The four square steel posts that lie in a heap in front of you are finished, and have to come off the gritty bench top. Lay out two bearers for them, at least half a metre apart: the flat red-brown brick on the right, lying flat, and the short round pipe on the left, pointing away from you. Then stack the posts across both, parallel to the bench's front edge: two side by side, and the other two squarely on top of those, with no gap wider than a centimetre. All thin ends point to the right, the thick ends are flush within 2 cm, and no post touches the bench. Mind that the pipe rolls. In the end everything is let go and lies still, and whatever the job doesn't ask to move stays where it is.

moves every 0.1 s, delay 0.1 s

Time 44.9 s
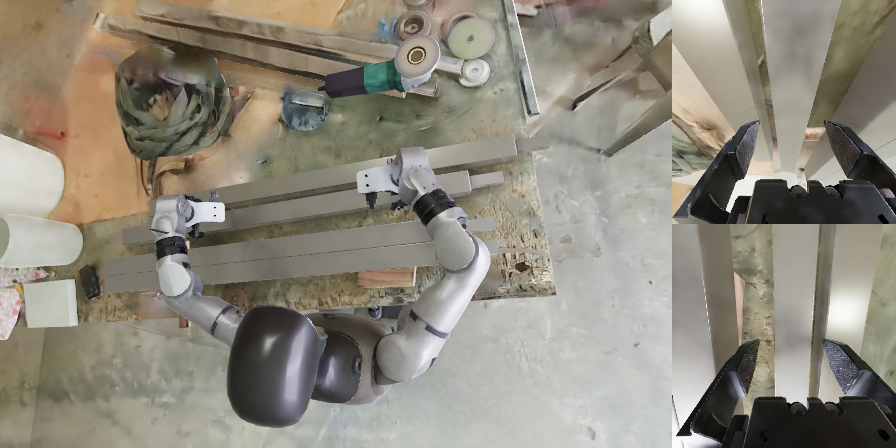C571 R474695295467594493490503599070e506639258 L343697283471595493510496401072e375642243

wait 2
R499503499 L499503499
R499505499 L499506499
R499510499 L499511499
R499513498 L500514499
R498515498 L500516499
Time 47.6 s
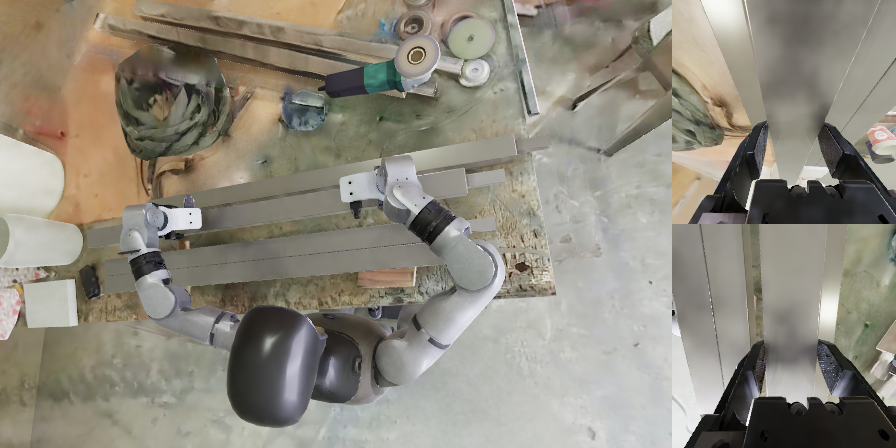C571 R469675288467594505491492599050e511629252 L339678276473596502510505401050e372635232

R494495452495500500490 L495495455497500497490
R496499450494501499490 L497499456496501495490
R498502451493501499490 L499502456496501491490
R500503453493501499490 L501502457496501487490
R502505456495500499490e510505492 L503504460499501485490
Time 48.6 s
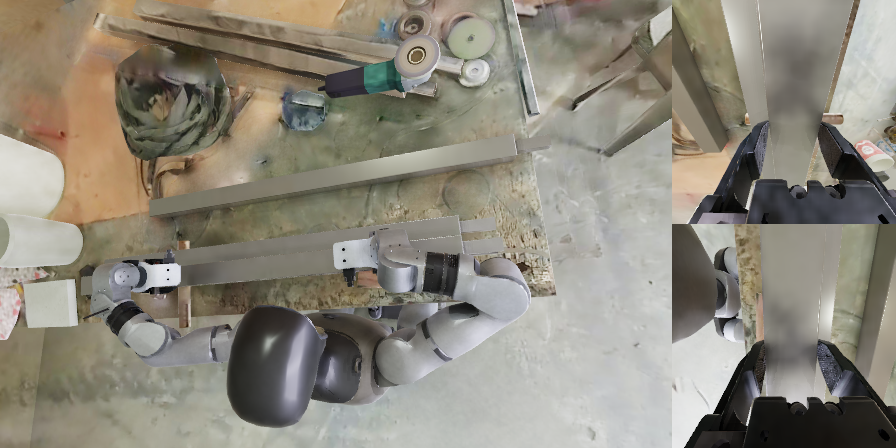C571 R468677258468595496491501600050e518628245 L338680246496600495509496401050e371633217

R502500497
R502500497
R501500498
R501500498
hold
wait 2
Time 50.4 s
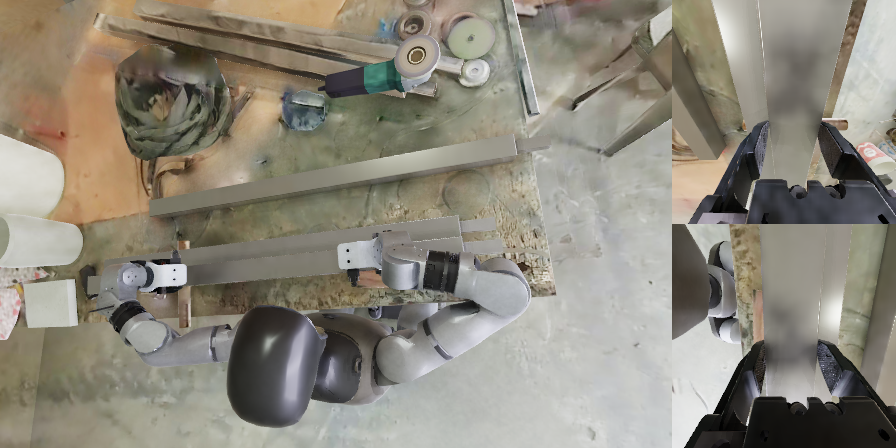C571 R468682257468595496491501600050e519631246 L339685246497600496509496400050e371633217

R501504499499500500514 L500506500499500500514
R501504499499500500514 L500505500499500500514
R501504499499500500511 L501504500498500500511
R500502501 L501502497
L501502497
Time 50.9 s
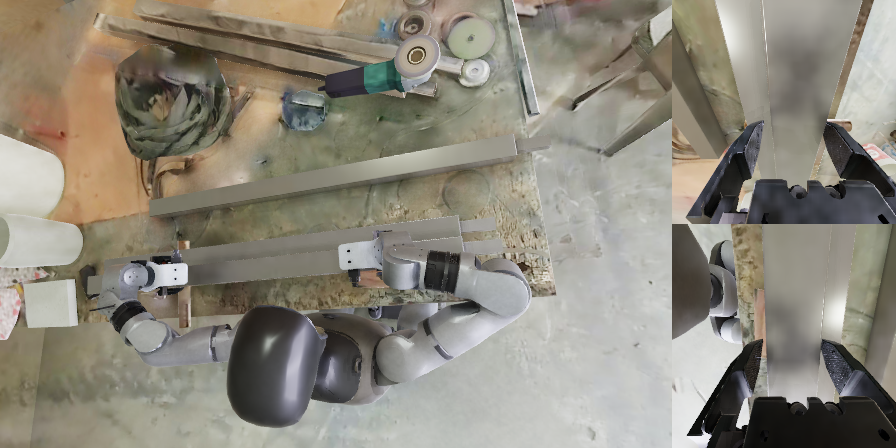C571 R469683257468595495491502600062e519631246 L339686247497600497509497400062e371633217

L500502498
hold
R500485500500500500506 L500486499499500500506
R500470500500500500506 L500470499500500500506
R502467515502501496506 L507467517504500504505
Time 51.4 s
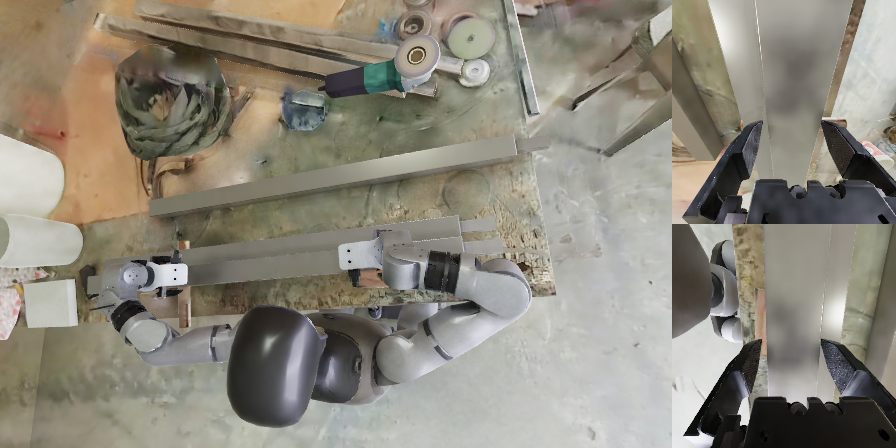C571 R469680257469595495490502600066e518630246 L339684246496600494509494401066e371633218

R505474527503501493500 L512473532506500507500
R509487547507502489500 L519485548505500512500e503492501
R513496556509503487500 L522493560506500514500e501496512
R514507561509502488500 L524503566507500513500
R514513561508502489500 L523506567508500512500
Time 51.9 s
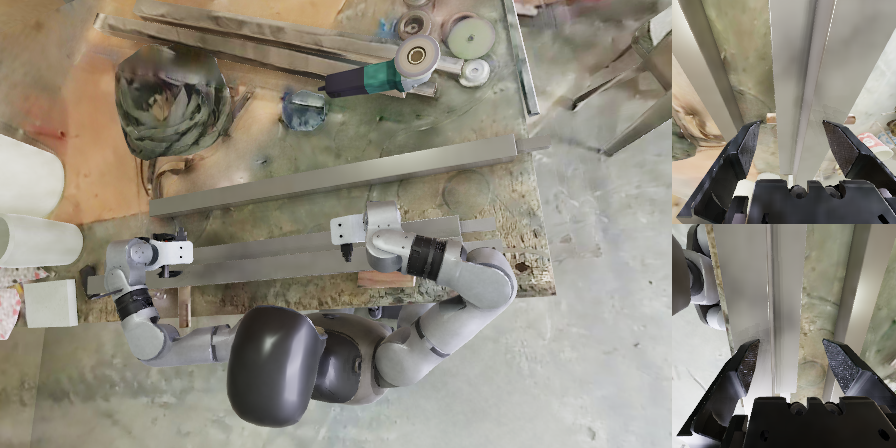C571 R471673272481598502491496600070e512626250 L346678261484599497509499400070e372632220

R513522558506501491500 L520515558504499510500
R512527554505502492500 L518520554503498508500
R513529553504502493500 L516523553502498507500
R512528554505501494500e476527519 L513522552502497507500
R513527554505501494500e471530518 L512522551502497507500
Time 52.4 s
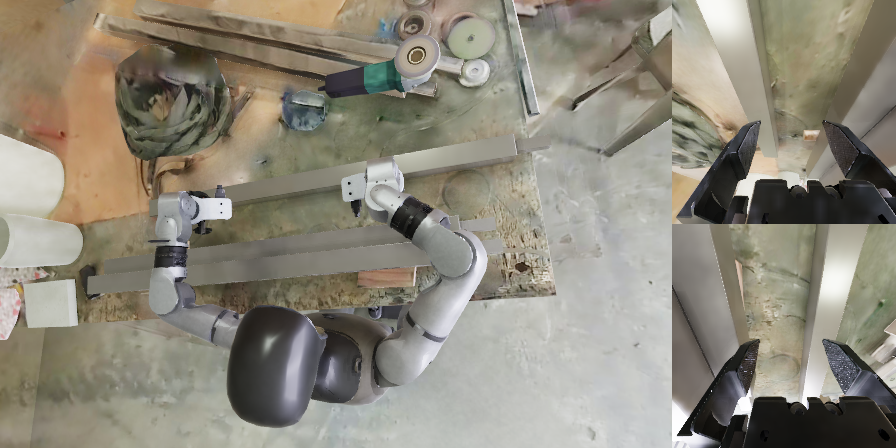C571 R475685295493600507491492599070e503632258 L357689287474596499507501400070e374640239

R512525555505501494500 L511522550502497507500
R509510538505502496500 L501510531502496506500
R511500521504503498500 L492498512502496505500
R508494507502502499500 L490491502502498503500
R502496503 L499493505
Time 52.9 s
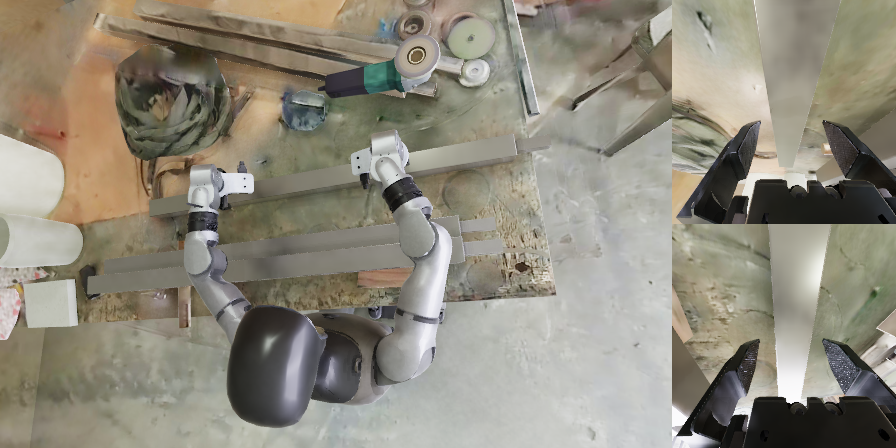C571 R478694311499599511492489599070e492642263 L361698301468595497511501401070e384648255

R500496502 L499493505
R499497502 L500493505
R499497502 L501495503
R499497501 L500497502
R499497501 L500498501
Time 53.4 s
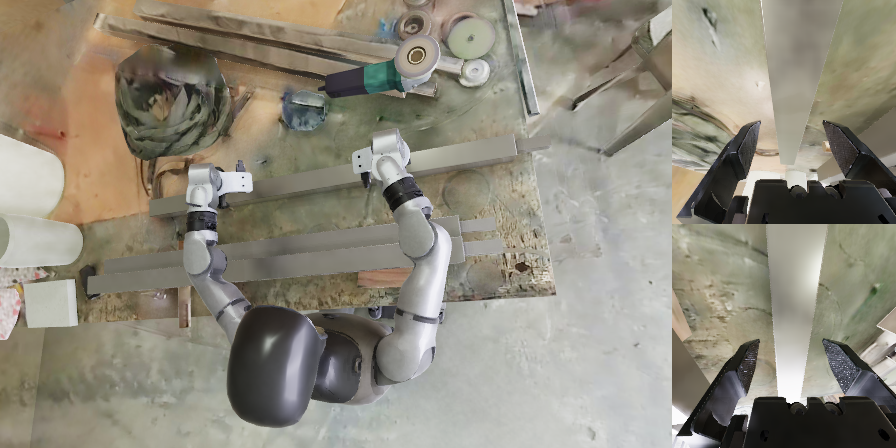C571 R479694311500599511492489599070e492642263 L361696302467594498510502401070e384647255

R499498500
hold
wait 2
R501511502 L500511501
R502522504499500500500 L500522501499500500500
R502529505 L500529501
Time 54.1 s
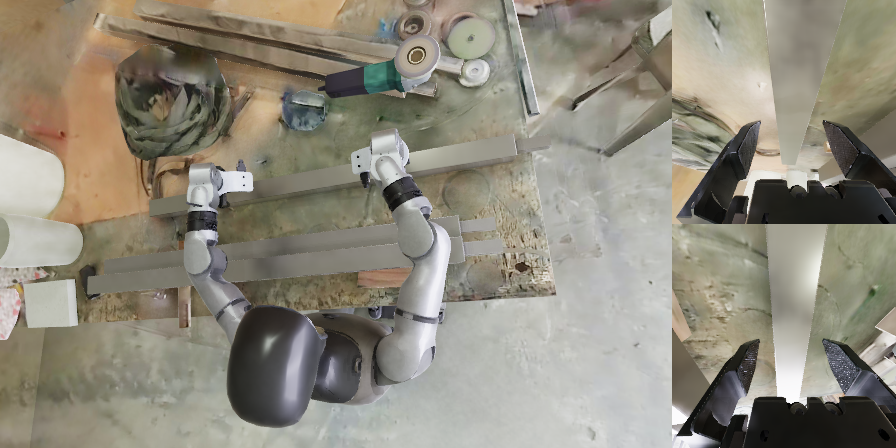C571 R478695311500599511492489599070e491643263 L361698302467594499509502400070e385648255

R502530505 L498528500
R505519504500501500493 L497518499500499500493
R504510502500500500493 L497510498500499500493
R504504500500500499460 L498504498500499499460
R501504498499500499460 L498503498499499500460
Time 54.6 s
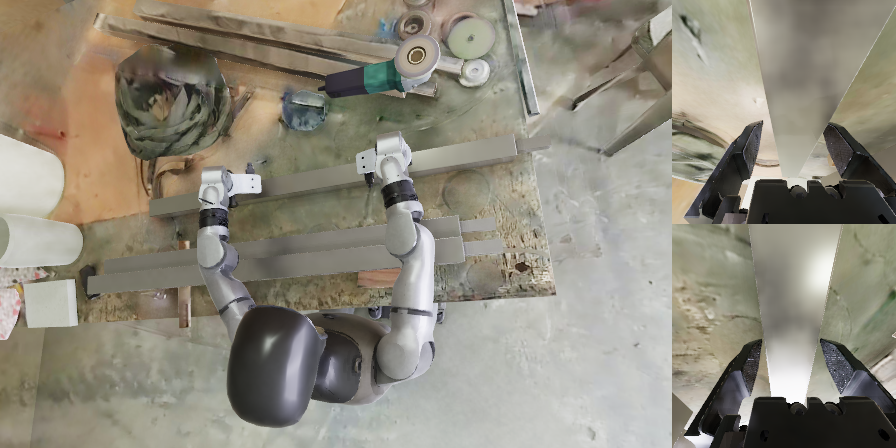C571 R479703313499599511492489599058e485650264 L361706303467594498509501400057e388652257

R500504498500500499460 L499502501500500500460
R501504498500500499460 L499502501501500500460
R500504498499499500460 L499502501501500500460
R500489495 L499488497
R499475490 L498474493
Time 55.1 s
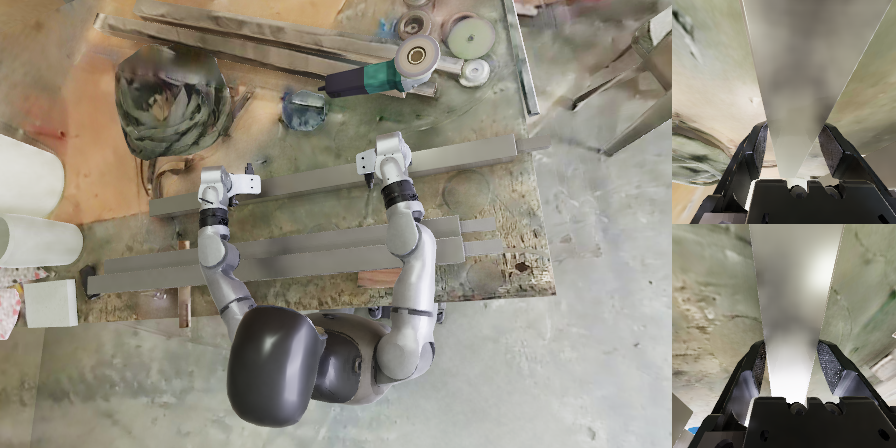C571 R479703313499599511491489599052e487648264 L361706302467594497510501401051e388651257

R492463483 L495463487502501500490
R486455483502500499490 L489458484503500500490
R480457479503500499490 L482459480505500501490
R478461476503501500490 L480463478505500500490
R476463474503501500490 L478466477506500500490
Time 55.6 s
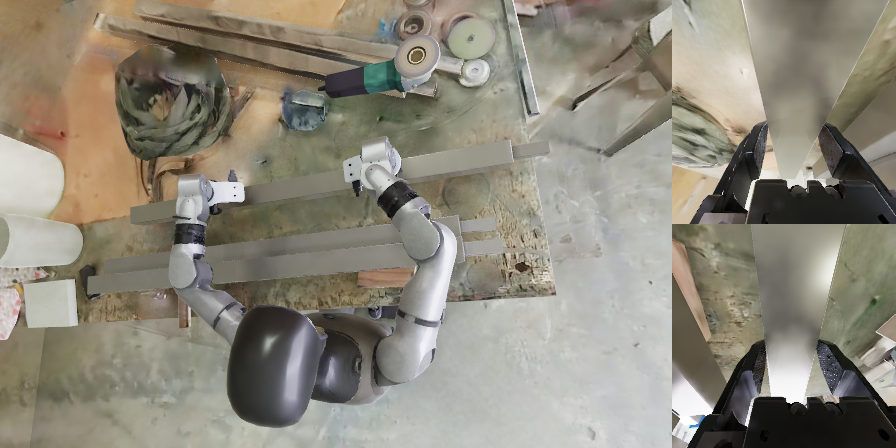C571 R474690305500600510490490599051e494638262 L356693294467595498510502401051e378644247

R475462474503501500490 L478466478506501500490
R474464473 L476467477506501500490
R473467471 L476468476506501500490
R471475468500502501490 L473475473504501499490
R470481466499502501490 L472481470
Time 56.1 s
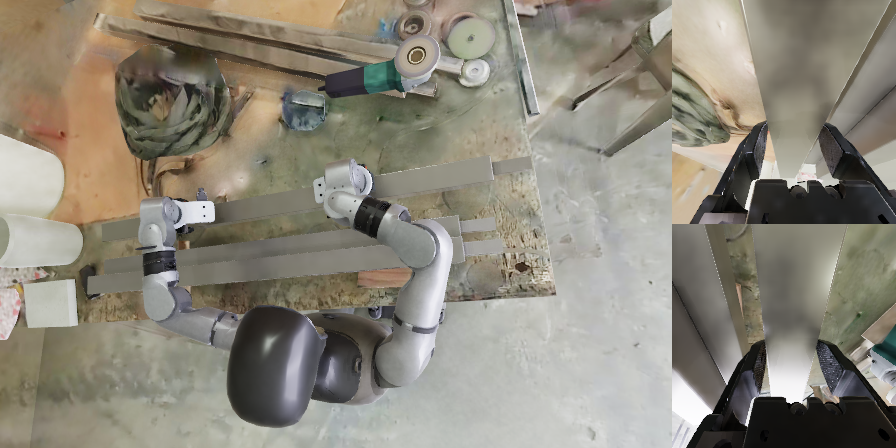C571 R462677293502599512489489599051e492629261 L345681281467594502511506401051e372637234

R470489464497502502490 L471490468500501499490
R470494463495502502490 L472496466497501499490
R474501460492502502490 L475503464493501499490
R477504459490501501490 L477506460491500499490
R486501473493501502490 L486504473494500499490
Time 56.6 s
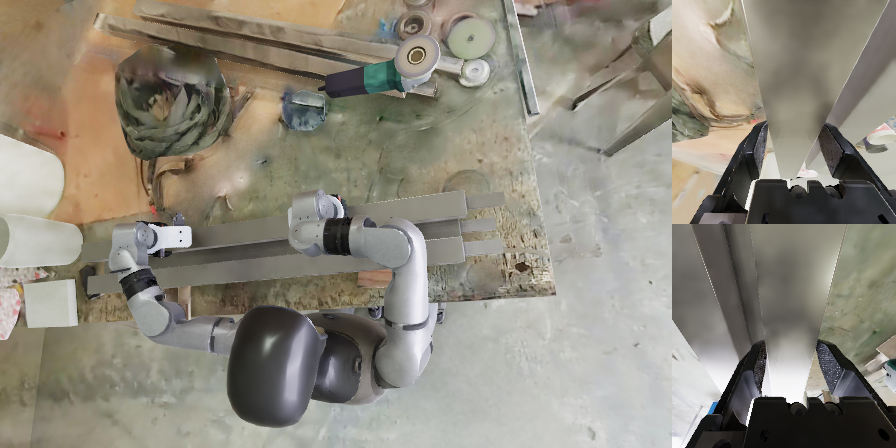C571 R450677276504600503491497600050e483627261 L333679266468595496509499400051e371635227

R493497488497501502490 L493500486
R497494498e501494498 L498497497
R498495500 L498497497
R499495500 L498497497
R499495500 L499497497
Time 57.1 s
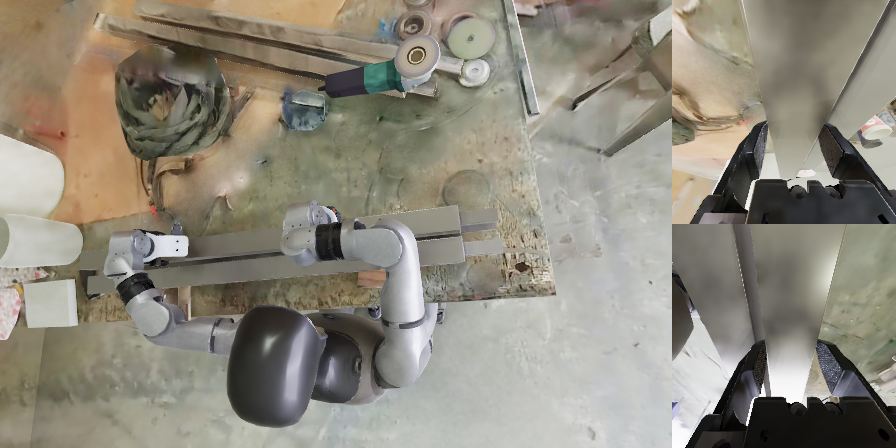C571 R448677271504600498491502600050e480628261 L330681261468594493509495401051e371635227

R499495500 L499497498
R499496501 L499498498
R500498501 L500500499
hold
hold
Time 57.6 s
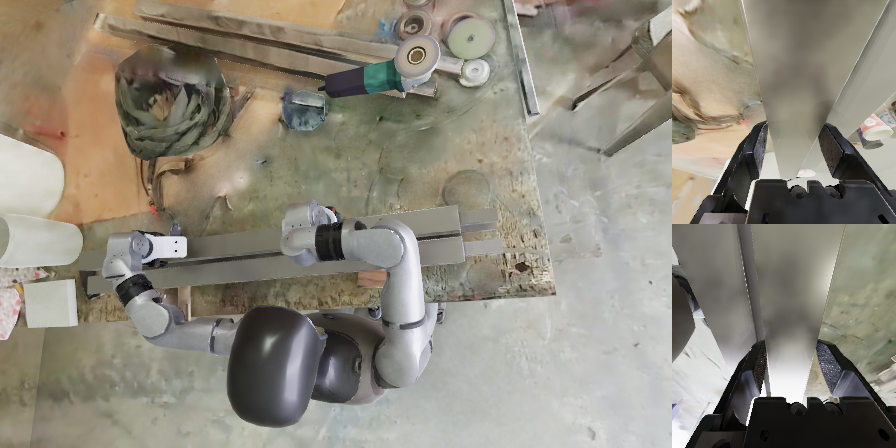C571 R448677271503600498491502600050e480627261 L330680261468595493509496400051e371635226

hold
hold
R501505502 L501505500
R503510504 L503510500
R503512504 L503512500
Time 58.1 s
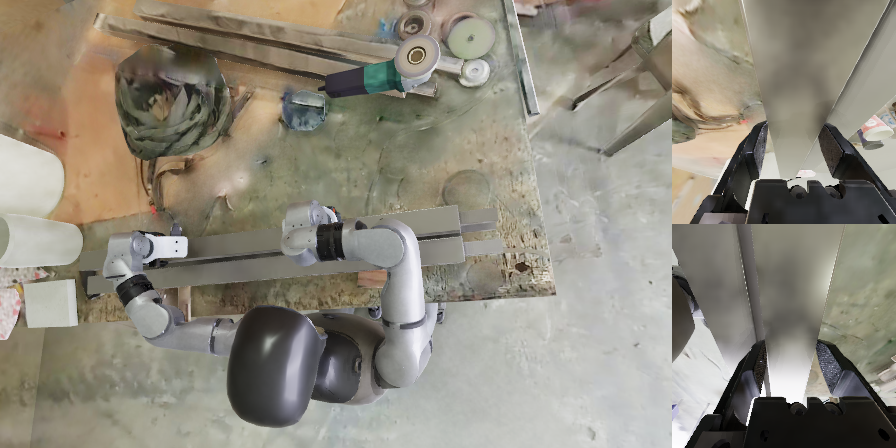C571 R448677271503600498491502600050e480627261 L330681261468595494509497400051e371635226

R502511503 L502511500
R501509503 L501509501
R500508502 L500507500
R500507501 L500505500
R500508501e499498499 L500505500
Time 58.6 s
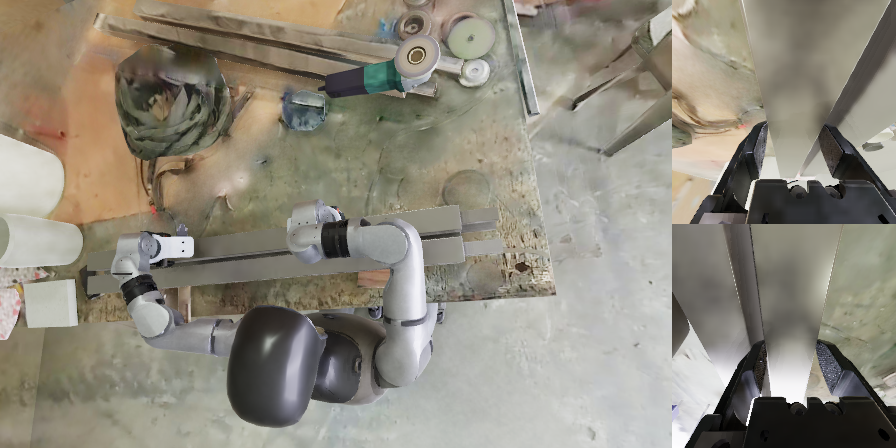C571 R448680272502600497491503600050e481630262 L331685261468595494510497401051e371635225

R500508501e499497499 L500504499
R501509500 L500504498
R501508501500499499514 L500503498498500500514
R501508501499499499508 L500503498498500500507
R501508500499499499505 L500503498
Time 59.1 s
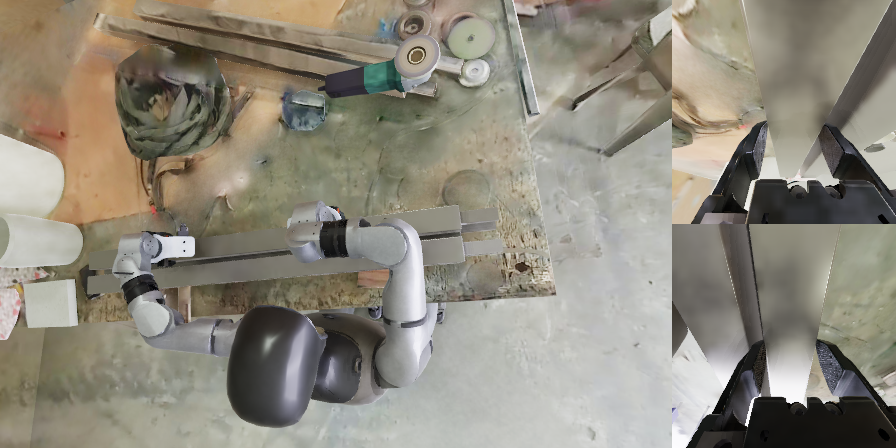C571 R448681272502600499492501600055e481629262 L331686262468595495510498401055e371635225

R502507497 L501503499
R502507498 L501503499
R501505498 L501503499
R500503498 L501502499
R500494498492500499500 L503495501492501501500
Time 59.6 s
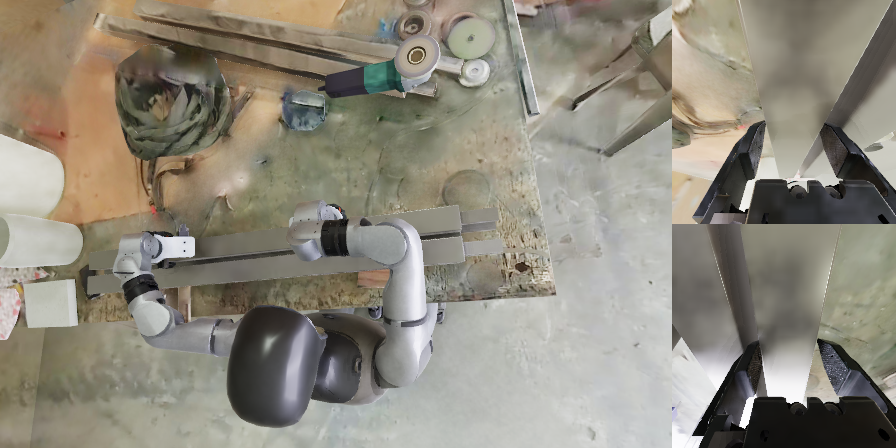C571 R449682273502600499492502600058e481629262 L331686261468595494510497401057e371635227

R500486499485500498500 L504487501484501503500
R500482502481500498500 L501482502480501505500
R501484504479501498500 L498481499479500505500
R501489502485501498509 L497486496485500504510
R502492501491500499509 L497491493490500503510
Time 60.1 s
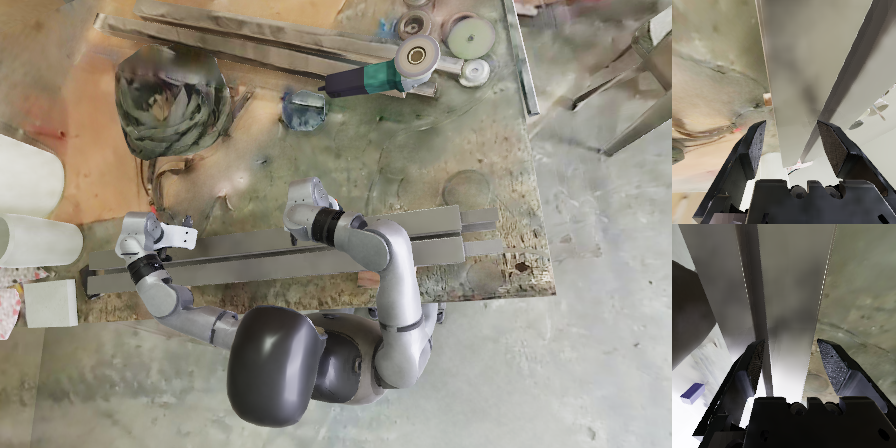C571 R448677272504597474492526596059e477625260 L333681263464590473508474404059e372638235

R502499496497500499520e497492496 L497499486493499502520
R501503493499500500516e499491496 L500505488497500501516
R501506490499501500508 L502508494500501500508
R501507492 L503507499
R502503493 L503504498
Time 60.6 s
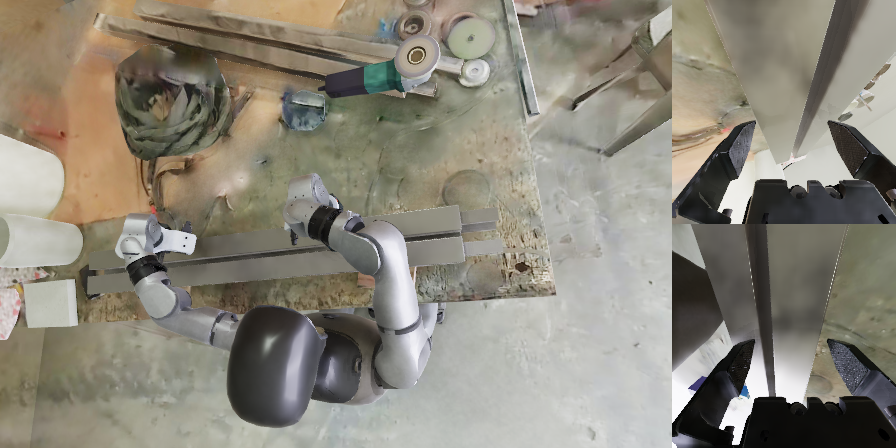C571 R449678271506595471492530595080e476623259 L331681258461586466510467406081e372637234

R501500491 L502502495
R500498489 L502500491
R500497488 L503499488
R500497487 L503499486
R500496485 L502499487
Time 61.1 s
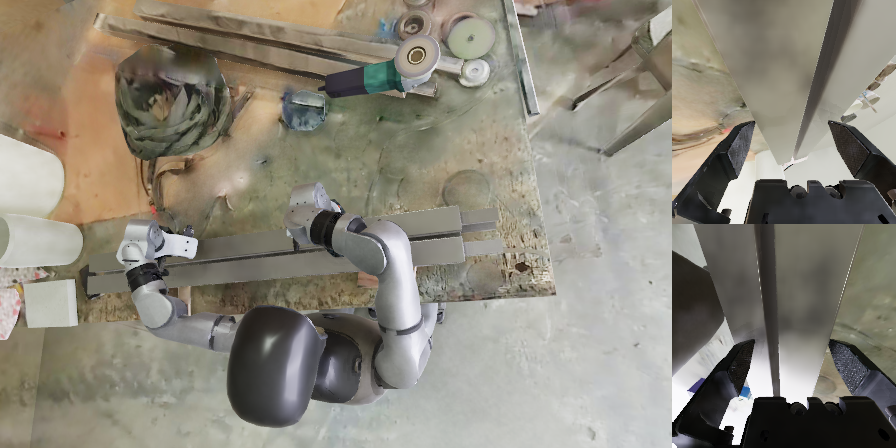C571 R449679268506596473492528596081e478623259 L332682256461587469508470405082e371636230

R499496488e500493497 L501499490
R499497491497500500500 L501500494
R499498494497500500500 L500500496
R499499496 L500500496
R499499496 L500500496
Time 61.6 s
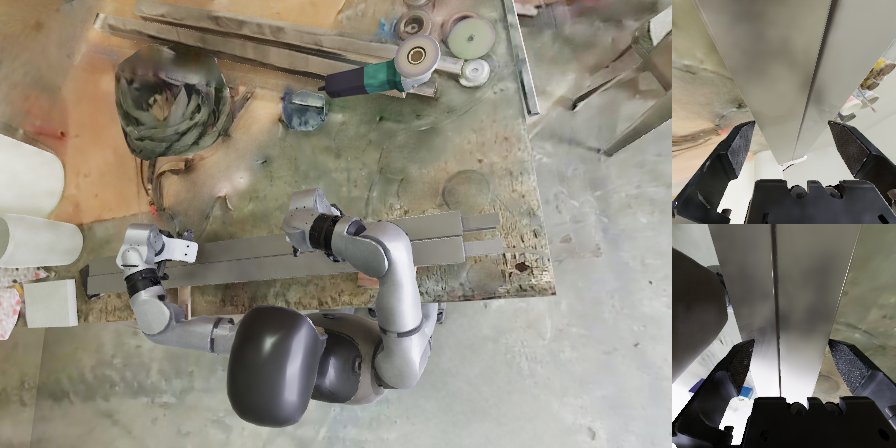C571 R450678266506596473493528596081e478621258 L332681254461587469508470405082e371635227

R499499496 L500500496
R500499496 L500500496
R500499496 L500500497
R500500497 L500500497
R500500498 L500500498
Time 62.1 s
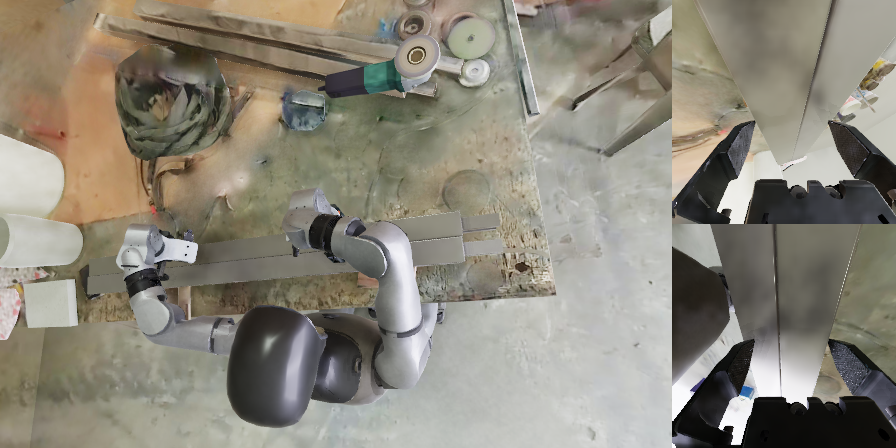C571 R449678265506596471493529596081e478621258 L332681254462587469508469405082e371635227

R500500498
R500500498
R500500498
hold
R499492504504500501500 L499492505504499499500
R498484509509500501500 L499485511509499498500
R500479517515500503495 L499479519516499498495
R501478524519501504495 L499477527521500498495
R505480532522501506500 L502478535525501499500
R507480535524501507500 L504478538526502501500
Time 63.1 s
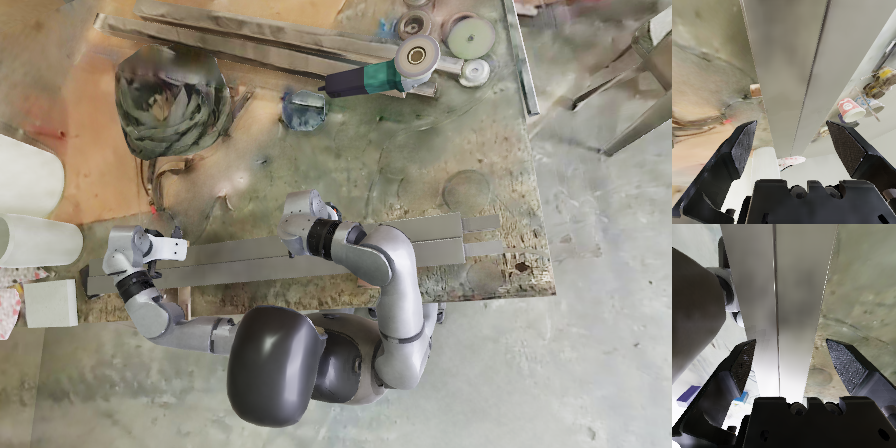C571 R449671267503598482492518598078e481616256 L331675257464591478511481403078e371634227

R510479537525501509500 L505477540527502502500
R509479538525500508500 L506476542528503503500
R506485529518500505500 L505482532520503502500
R502491519512499502500 L504489522512503501500
R500495513508500501500 L503494516508503501500
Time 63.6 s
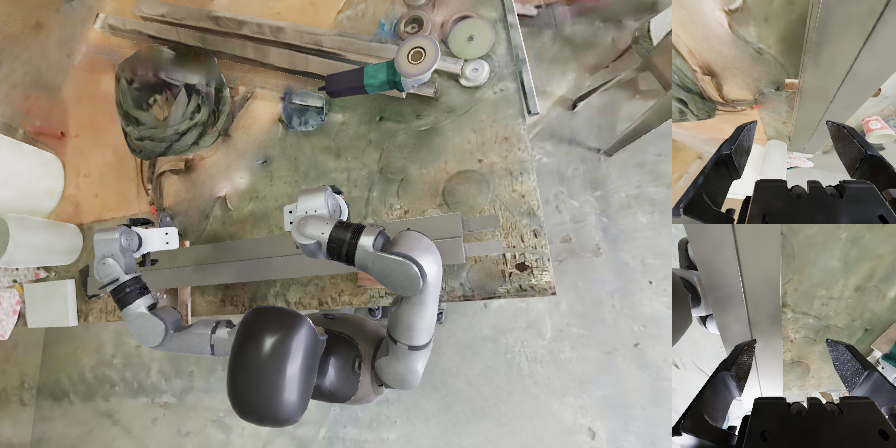C571 R453665276492600504491496600077e489613253 L333667266463593502512507401078e371633224

R500495512508501501500 L502495515507503501500
R500495512507501501500 L502495514507503501500
R501495512506502501500 L502495513506503500500
R501496510505501500500 L502496510505502500500
R501497507504501500500 L501497506503501500500
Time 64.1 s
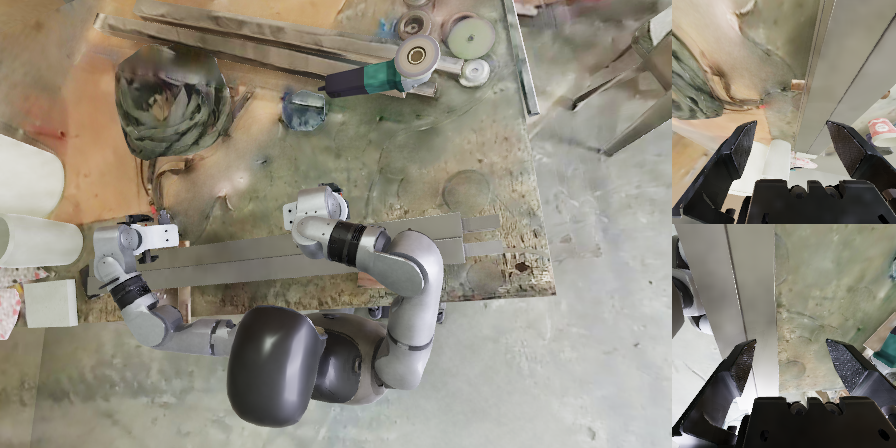C571 R453664278492599508491491599077e489613253 L333667269463592507511512401078e371633225

R501499503 L501498503
L501499502
hold
hold
hold
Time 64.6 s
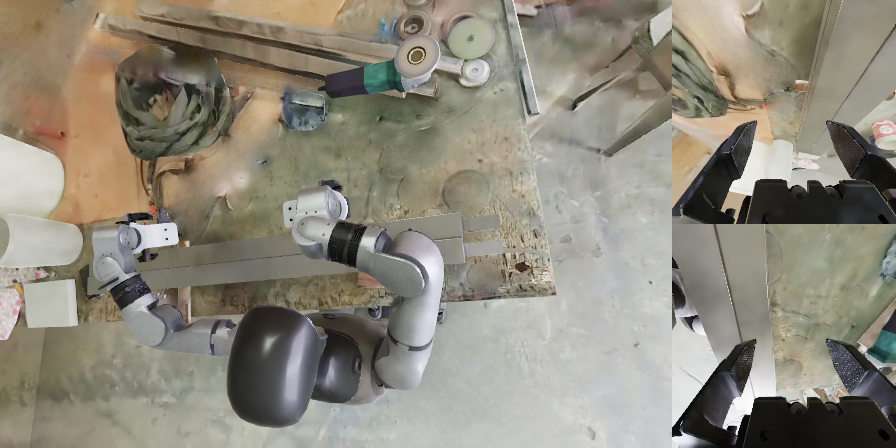C571 R453664279492599511492488599077e489613253 L333666270463592509510514401078e371633225

hold
hold
hold
hold
hold
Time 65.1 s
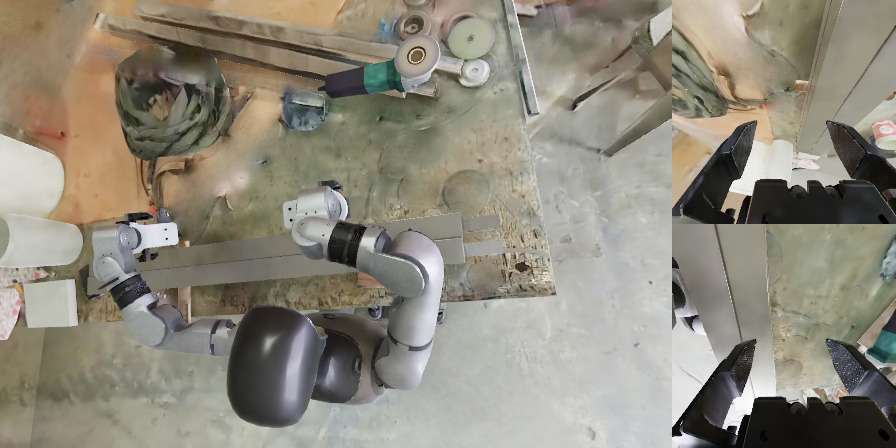C571 R453664279492599511492488599077e489613253 L333666270463592509510513401078e371633225

hold
hold
hold
hold
hold
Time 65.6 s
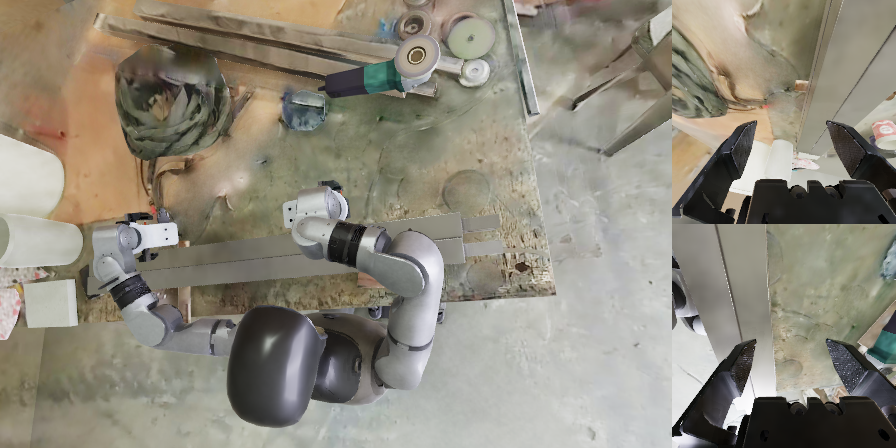C571 R453664279492599511492488599077e489613253 L333666270463592509510514401078e371633225

done
